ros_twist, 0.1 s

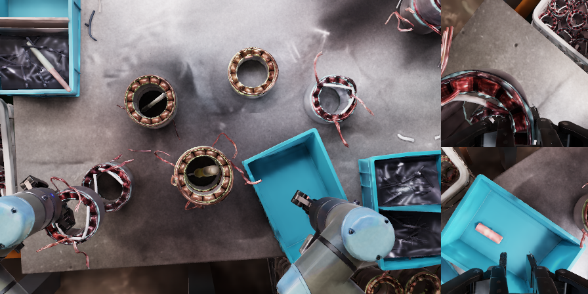R 419 -525 207, 0 0 -100, 53 85 0, 26. L 436 20 162, 0 1 -100, 74 67 0, 23. Camera 560 -254 1158, -1 -8 -100, 0 -100 8

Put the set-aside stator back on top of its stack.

right_twist: {linear: {x: 0.000, y: 0.000, z: 0.000}, angular: {x: 0.00, y: 0.00, z: 0.00}}
right_gripper: {position: 0.026}
left_twist: {linear: {x: 0.097, y: -0.105, z: -0.002}, angular: {x: 0.00, y: 0.00, z: 0.00}}
left_gripper: {position: 0.000}
